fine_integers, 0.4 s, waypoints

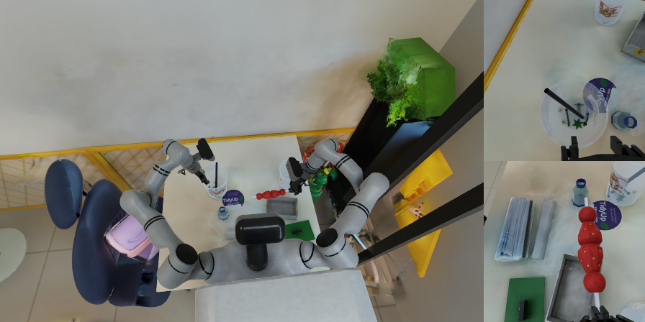R 338 -209 176, -9 32 -94, 99 10 -6, 5. L 412 186 248, 17 -18 -97, -93 -37 -9, 51. Camera -148 41 1277, 52 -3 -85, -9 -100 -2
33763,-20870,17559,-19185,-21005,-2587,473,41208,18574,24818,25240,-17360,3715,5098

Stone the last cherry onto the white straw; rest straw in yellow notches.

29425,-26130,12823,-20325,-17603,-580,0,41200,18580,24796,25241,-17348,3729,5172
